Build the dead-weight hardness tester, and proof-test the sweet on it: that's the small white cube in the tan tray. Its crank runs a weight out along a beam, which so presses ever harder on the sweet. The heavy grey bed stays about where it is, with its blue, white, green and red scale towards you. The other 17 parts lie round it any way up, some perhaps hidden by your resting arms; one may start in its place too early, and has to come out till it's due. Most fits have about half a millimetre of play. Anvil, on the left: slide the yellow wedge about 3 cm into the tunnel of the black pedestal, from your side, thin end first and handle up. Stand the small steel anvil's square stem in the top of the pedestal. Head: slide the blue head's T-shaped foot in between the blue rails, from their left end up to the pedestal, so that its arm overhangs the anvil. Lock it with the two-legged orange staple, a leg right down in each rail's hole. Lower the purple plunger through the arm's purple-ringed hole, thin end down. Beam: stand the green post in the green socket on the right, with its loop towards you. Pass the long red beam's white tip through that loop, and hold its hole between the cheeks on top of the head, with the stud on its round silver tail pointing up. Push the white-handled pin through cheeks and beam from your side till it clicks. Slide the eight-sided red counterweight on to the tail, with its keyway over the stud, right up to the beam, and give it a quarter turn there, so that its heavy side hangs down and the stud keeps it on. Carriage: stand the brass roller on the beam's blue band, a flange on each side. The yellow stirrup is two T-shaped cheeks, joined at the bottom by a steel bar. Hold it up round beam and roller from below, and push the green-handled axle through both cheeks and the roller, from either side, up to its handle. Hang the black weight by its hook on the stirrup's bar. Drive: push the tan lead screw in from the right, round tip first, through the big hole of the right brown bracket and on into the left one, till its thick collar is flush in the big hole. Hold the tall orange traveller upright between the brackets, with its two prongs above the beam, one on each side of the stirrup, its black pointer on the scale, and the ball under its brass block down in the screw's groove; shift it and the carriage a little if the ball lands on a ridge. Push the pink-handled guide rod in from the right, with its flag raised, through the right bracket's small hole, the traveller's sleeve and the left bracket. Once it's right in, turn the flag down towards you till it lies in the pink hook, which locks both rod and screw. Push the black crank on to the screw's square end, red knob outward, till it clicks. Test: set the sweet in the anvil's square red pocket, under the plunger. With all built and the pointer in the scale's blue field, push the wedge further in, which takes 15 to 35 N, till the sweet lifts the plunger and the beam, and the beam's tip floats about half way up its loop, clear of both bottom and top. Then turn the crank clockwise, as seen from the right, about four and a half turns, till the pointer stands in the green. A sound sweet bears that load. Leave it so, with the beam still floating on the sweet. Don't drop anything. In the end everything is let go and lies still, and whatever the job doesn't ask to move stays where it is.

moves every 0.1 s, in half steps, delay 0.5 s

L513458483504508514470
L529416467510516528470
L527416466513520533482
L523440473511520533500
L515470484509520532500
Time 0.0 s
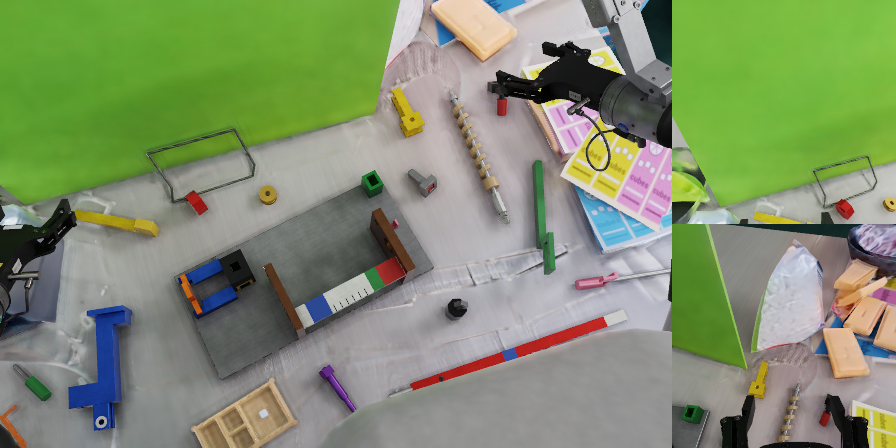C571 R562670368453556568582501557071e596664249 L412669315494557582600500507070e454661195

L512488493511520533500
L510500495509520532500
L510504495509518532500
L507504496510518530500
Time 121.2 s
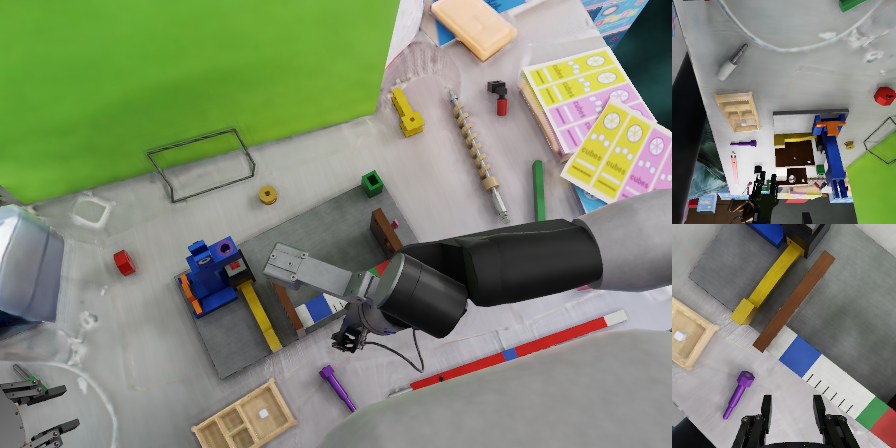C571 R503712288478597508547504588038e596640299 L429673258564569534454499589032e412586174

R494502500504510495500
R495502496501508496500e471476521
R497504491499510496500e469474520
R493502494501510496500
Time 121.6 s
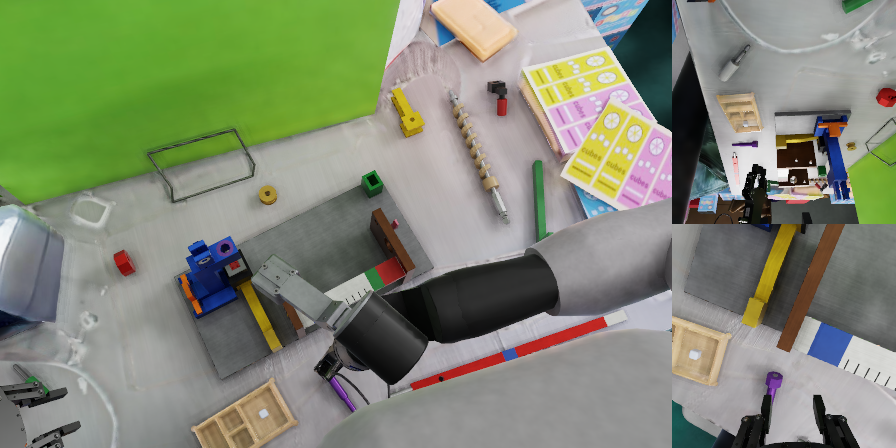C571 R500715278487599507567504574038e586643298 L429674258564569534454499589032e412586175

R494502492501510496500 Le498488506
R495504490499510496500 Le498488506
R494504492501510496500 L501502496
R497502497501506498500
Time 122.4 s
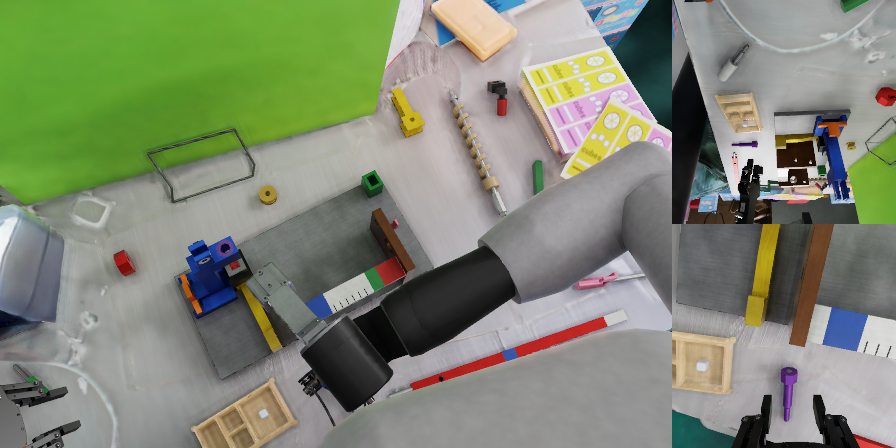C571 R498717274494600508579500561038e573635305 L429674258564569533454499589032e412584176

R498524506
R498544508
R501546504
R500538500e487496502
R498530499e484490506
R498522506
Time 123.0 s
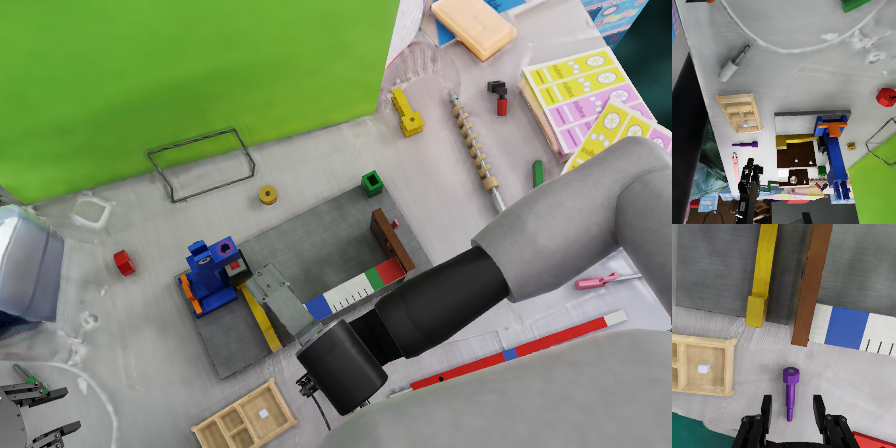C571 R498718275494600508579500561038e571634306 L429674258564569534454499589032e412584176

R499516504
R500514500
R499514498
R499514498
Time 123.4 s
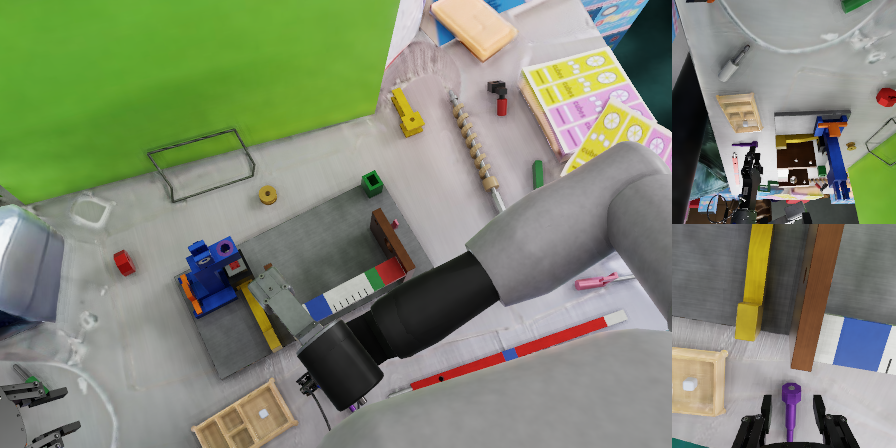C571 R498726276494600507579500561038e570635305 L429674258564569534454499589032e412584176

R499514498e493496502
R499514498e491494502
R499506502
R499502502499502502462
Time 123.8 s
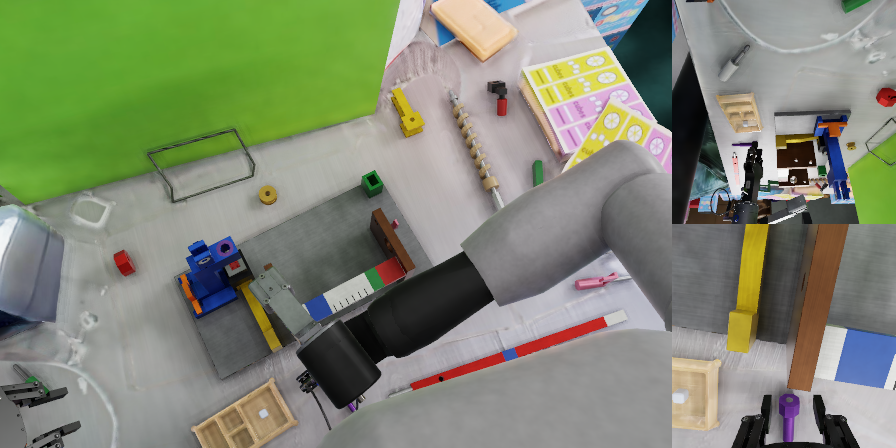C571 R498729277495600508579499561038e569635305 L429674258564569534454499589032e412584176

R498500499499502502462
R500500500500500500476
R501500498500500500482
R501500498500500500482
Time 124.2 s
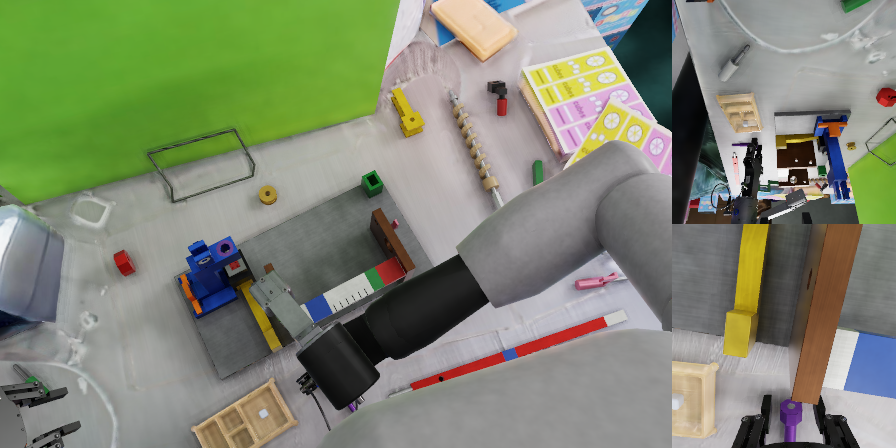C571 R497731276495600508579499561038e568635305 L429674258564569534454499589032e412584176

R500500500500500500482
hold
hold
hold
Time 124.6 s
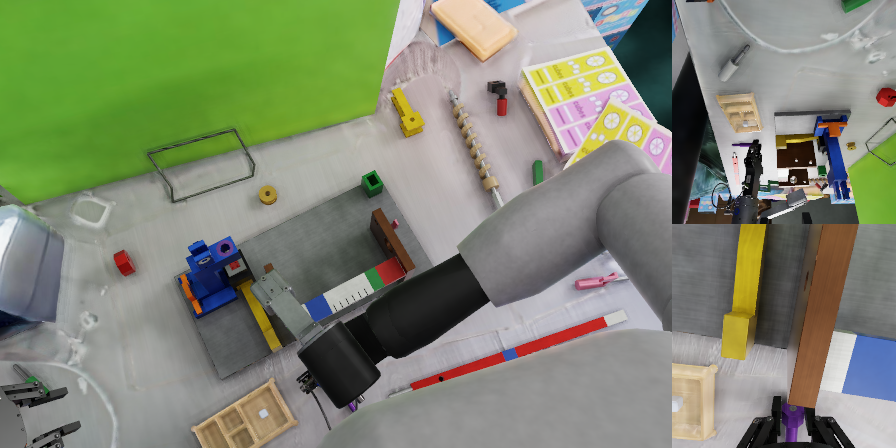C571 R497732276494600507579500561020e569636304 L429674258564569534454499589032e412584176

hold
Re515522486
Re529544471
R502502492e537554461
R503502490e534552456
R501502490e531550453
R501504490
R503504490
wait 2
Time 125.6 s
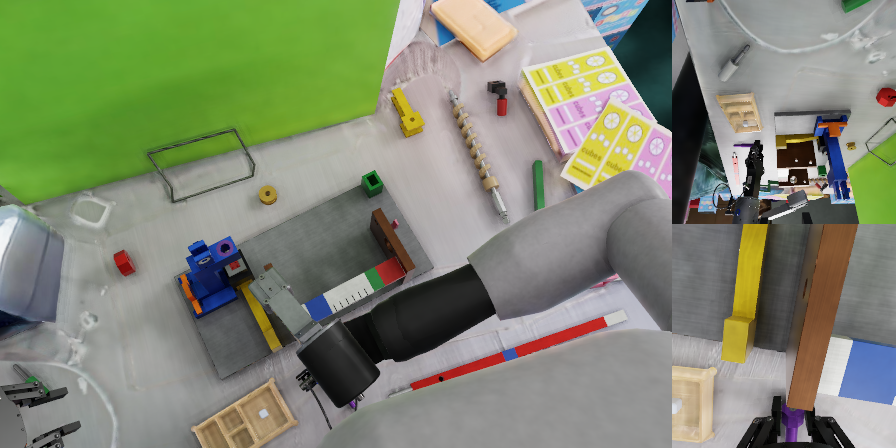C571 R497731278494599509579499562020e573643299 L429674258564569534454499589032e412584176

hold
hold
R498476499
R496454499
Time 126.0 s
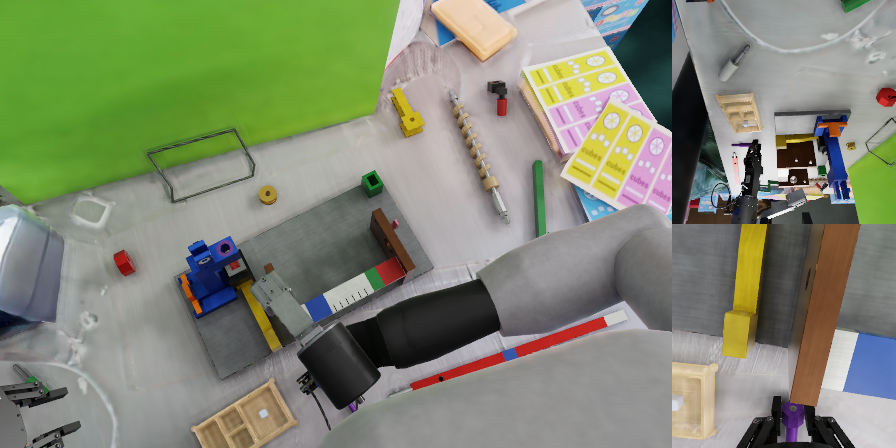C571 R498732276494600507579500561020e576647295 L429674258564569534454499589032e412584176

R494436498
R496430501e471420571
R491428516510494509490
R485430523512490514490
R484448520513488520490e512446537
R474460530515486527490e516440538
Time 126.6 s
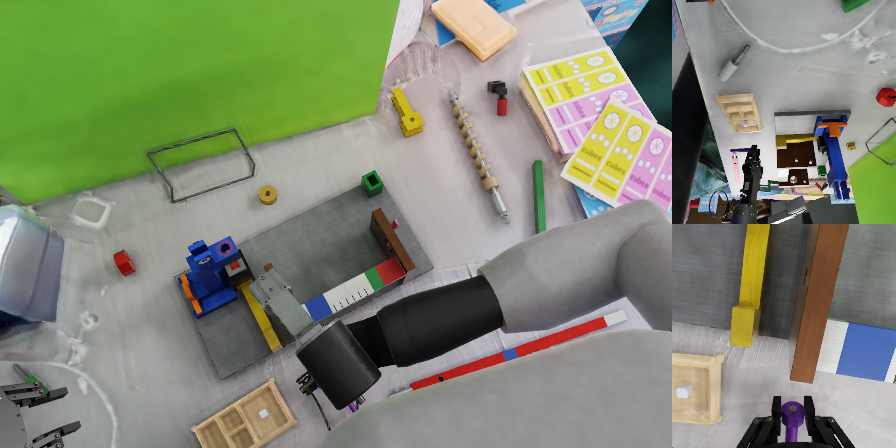C571 R498724274495600505580501560020e576644298 L429674258564569534454499589032e412584176

R477464537519482528490
R477464535517484528490
R479466529515484527490
R476466531516484530490e533464516
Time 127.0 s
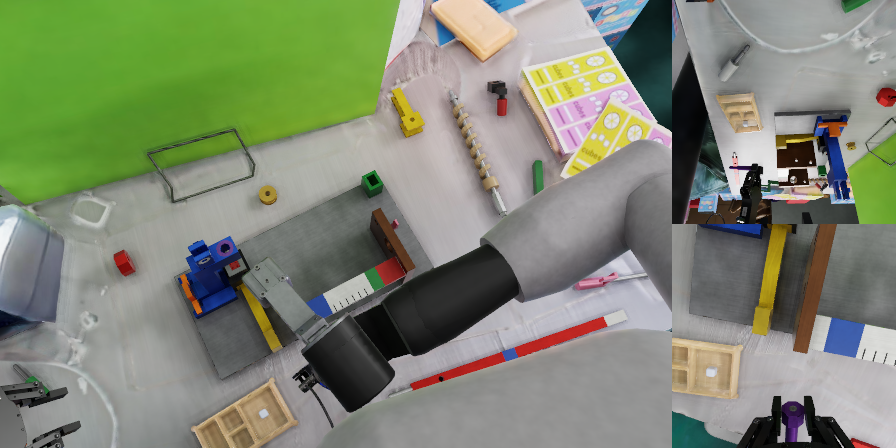C571 R495711277484598511577505564020e575633307 L429674258564569534454499589032e412584176

R479466529515484527490e531464514
R480466532517484528490
R478466533517486528490
R481470530515486527490
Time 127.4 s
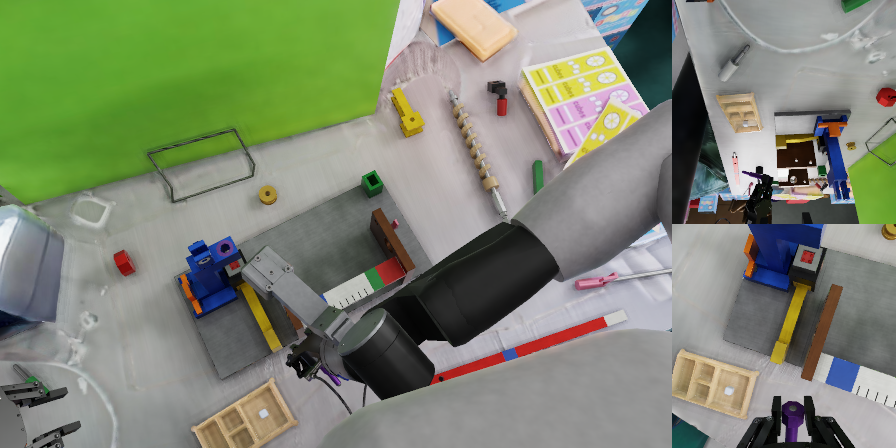C571 R488704284461590520566512574020e581625311 L429674258564569534454499589032e412584176

R476468531514484529490
R480470532515486527490
R479470536515486525490
R478470533515486527490
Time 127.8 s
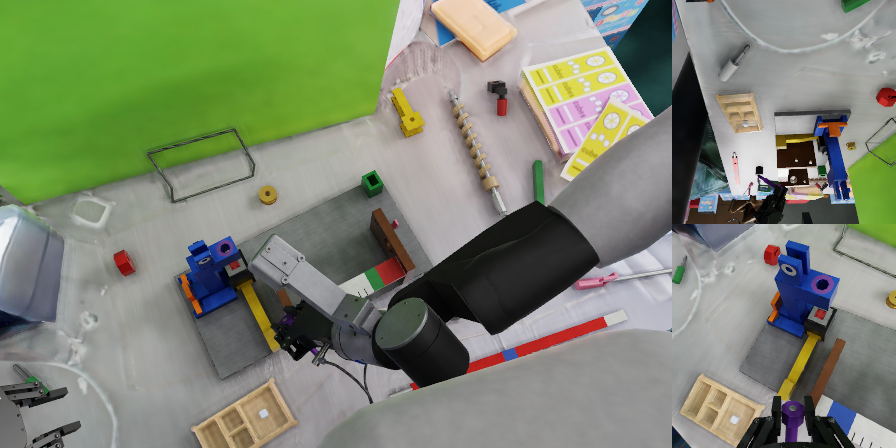C571 R483696289440577523553516583020e588620313 L429674258564569534454499589032e412584176

R478468537517486528490
R479470536515486527490
R477470537515486527490
R477470535517486528490
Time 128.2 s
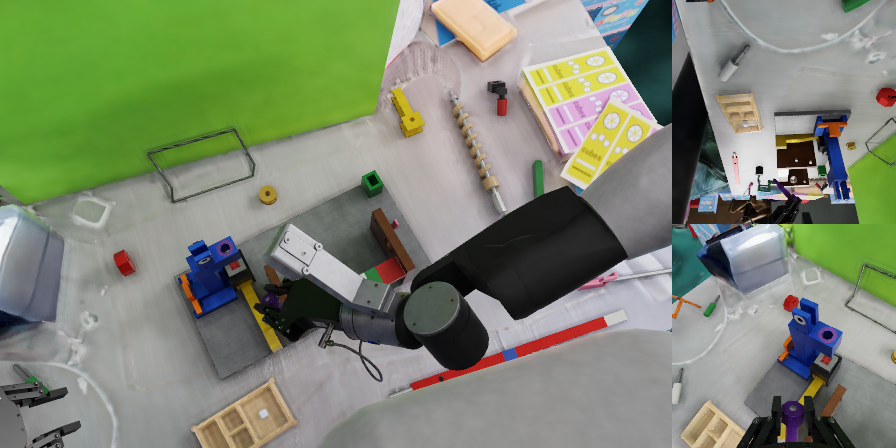C571 R477689294422559522538517591020e594617313 L429674258564569534454499589032e412584176

R478472533517486528490
R478474533515486527490
R474472532515486527490
R472468531515486527490
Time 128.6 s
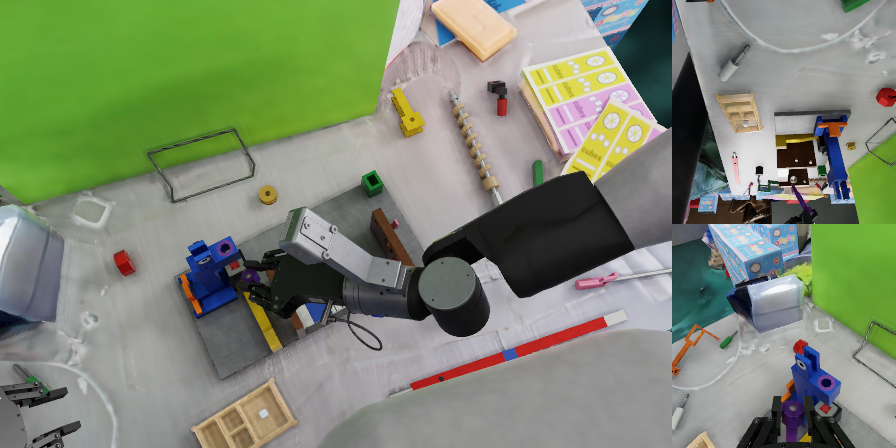C571 R471681300409538517524513596020e597616312 L429674258564569534454499589032e412584176

R478478525513488525490
R484490520509490517490
R488498511505494510490
R491502508504498507490
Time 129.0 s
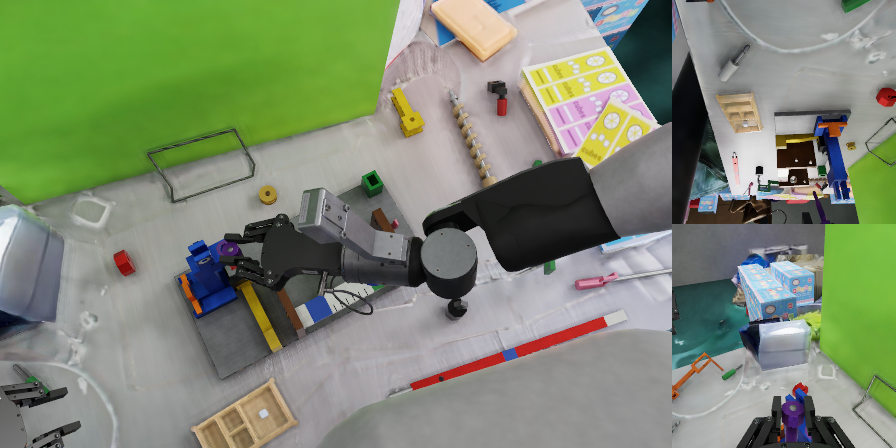C571 R466674306402516510511505599020e596618312 L429674258564569534454499589032e412584176

R496510501
R498514499
R498512499
R499512498
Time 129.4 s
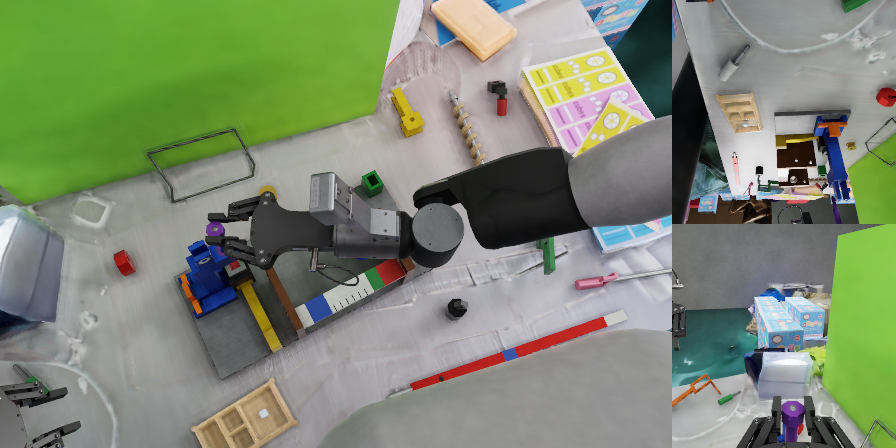C571 R463671311400502503503499600020e592621311 L429674258564569534454499589032e412584176

R499508498
R499504498
hold
hold
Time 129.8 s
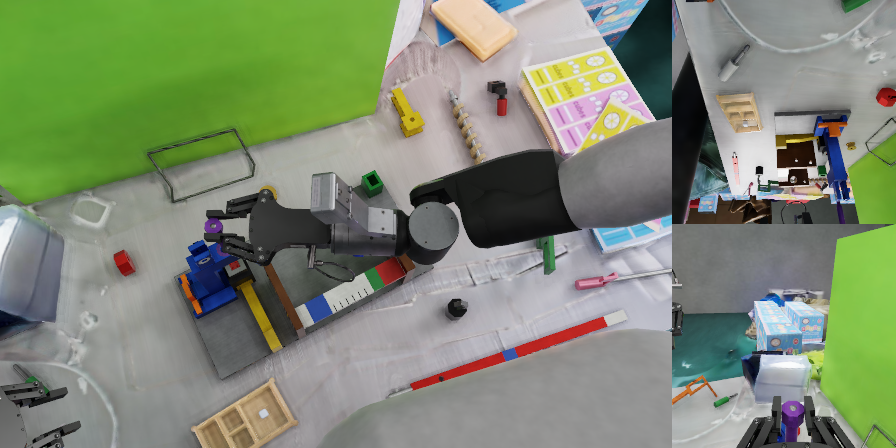C571 R463673311400500503503498600020e591623311 L429674258564569534454499589032e412584176

hold
hold
hold
hold
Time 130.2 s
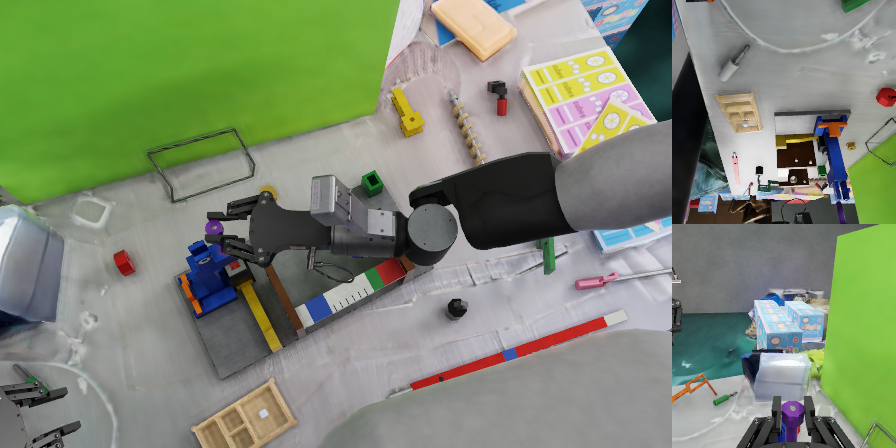C571 R462674311400500503503498600020e590624311 L429674258564569534454499589032e412584176

hold
R500506500
R500510500
R500514500
R498514499
R498516499
R500516500
R500516500
R500514500
R500514500501500498490
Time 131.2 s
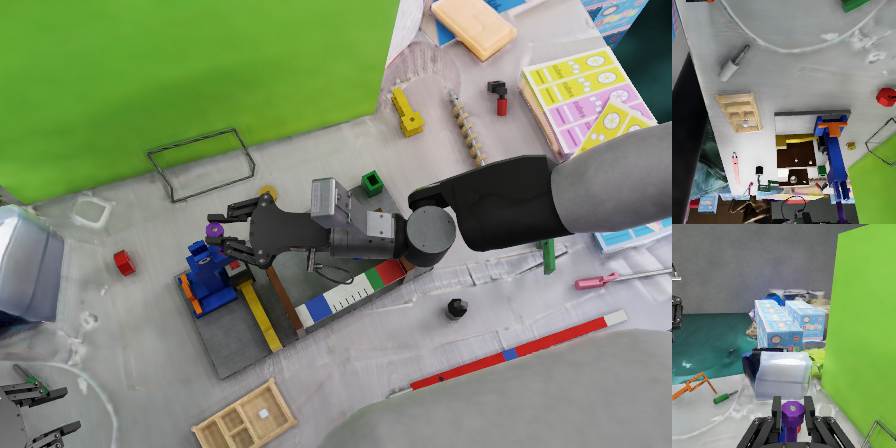C571 R462676311400500503503498600020e589625310 L429674258564569534454499589032e412584176

R499514502
R499514502
R500512500
R500512500
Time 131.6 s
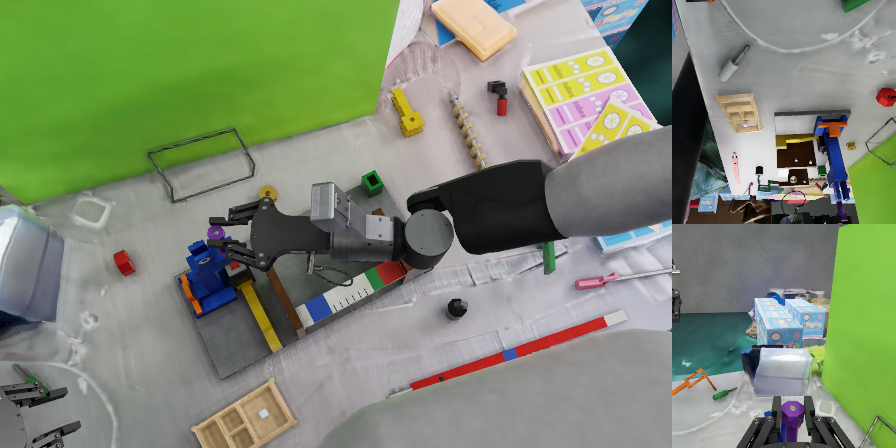C571 R462679311400500503503498600020e588627310 L429674258564569534454499589032e412584176

R500510500
R500510500
R500510500
R500506500
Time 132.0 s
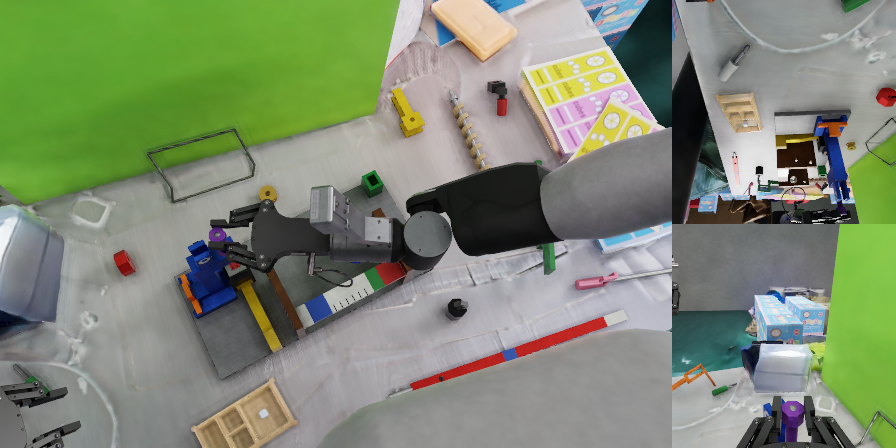C571 R462682311400501503502498600020e587628309 L429674258564569534454499589032e412584176

hold
hold
hold
R498506499
